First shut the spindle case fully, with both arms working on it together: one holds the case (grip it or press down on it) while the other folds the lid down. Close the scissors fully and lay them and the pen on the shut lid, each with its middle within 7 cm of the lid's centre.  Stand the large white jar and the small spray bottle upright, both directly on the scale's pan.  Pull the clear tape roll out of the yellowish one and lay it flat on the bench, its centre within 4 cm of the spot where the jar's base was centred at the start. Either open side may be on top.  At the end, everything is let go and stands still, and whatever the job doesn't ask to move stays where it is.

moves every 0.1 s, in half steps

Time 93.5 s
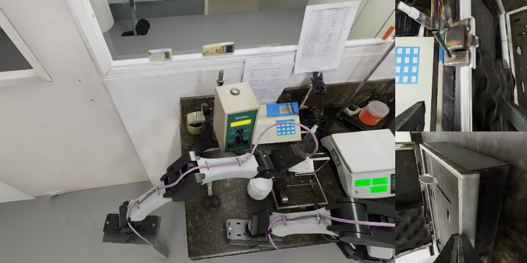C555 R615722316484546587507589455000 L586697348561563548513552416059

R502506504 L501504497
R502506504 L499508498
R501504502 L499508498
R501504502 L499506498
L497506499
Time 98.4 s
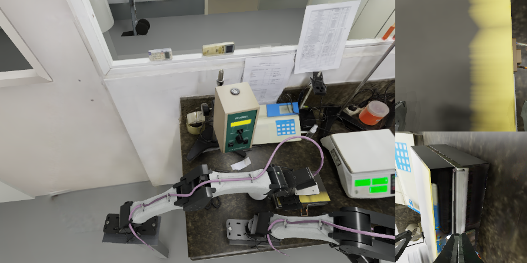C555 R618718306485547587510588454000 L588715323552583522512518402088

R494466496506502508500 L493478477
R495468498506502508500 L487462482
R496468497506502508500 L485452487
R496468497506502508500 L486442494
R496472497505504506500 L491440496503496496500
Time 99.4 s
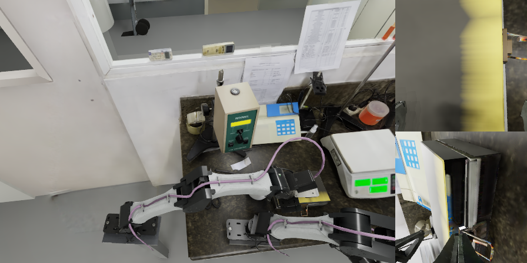C555 R617715305482544588505590456000 L586714320548585522512518402088

R504496500 L502448495502498490500
R504496500 L503458496503498492500
R504496500 L501480497
L498508501
L498520501
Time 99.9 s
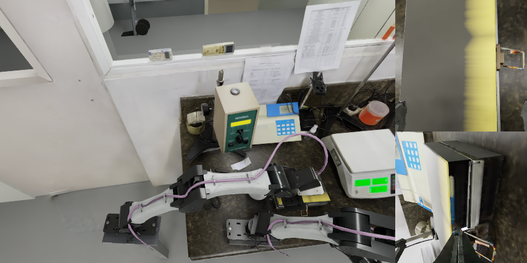C555 R617714306483544588506590457000 L586705319553582523514519403088

L498520501
L498520501
L498518501
L498518501
L498518501
L498518501
L498518501
L498516501
L500514500
L500512500
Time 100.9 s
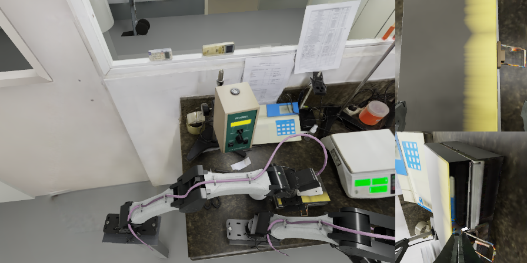C555 R617714306484544588506590457000 L586706320552582524514519403088

L501508502
hold
hold
L502496499
L502496499
L490480512491482491500
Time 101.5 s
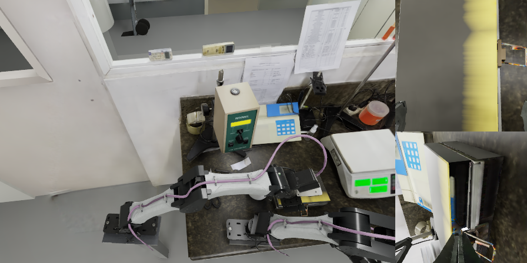C555 R617714306484544588506590457000 L586708319551583523514519403088

L478464522480462483500
L449432532471438472500
L436376546465420457500
L417330548471416443500
L398324546476418438500
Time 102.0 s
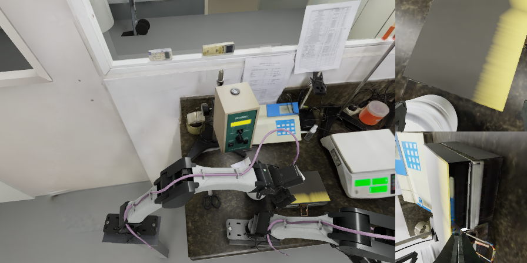C555 R617714306484544588506590456000 L571703323549582528550500413088

R480496505496486484500 L382354528490436445500
R460490513492472470500 L377378512502454450500
R433476522488450450516 L369406502518474460500
R413470532487434437516 L362422502530488467500
R399468539489420425537 L358436502544502476500
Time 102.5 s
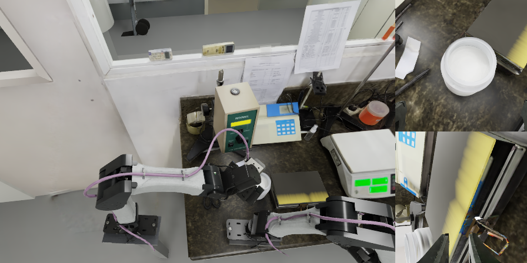C555 R609708310479554582539581456021 L541691324556571543567492426088

R391470541491412419526 L356446507552512483500
R386476541496406419539 L366460531549506487500
R386482541498402420526 L375472549542500486500
R387490538503400425537 L399480575522484482500
R388494536505400428524 L414486596506472477500
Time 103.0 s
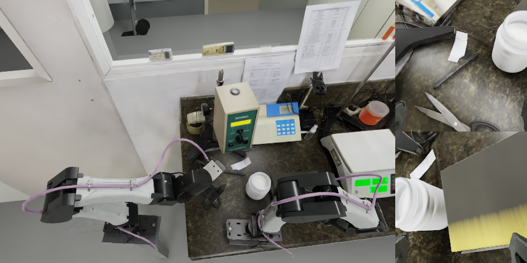C555 R585699320470570565590543495083 L512692332558558557569504427088

R394496530510402435512 L431484617486456467500
R402498527511406441500 L437488625472448458500
R419500520512418452500 L441484637466444450500
R428500516511426459500 L443482642466444445500
R445504507508444471500 L450488646468446449500
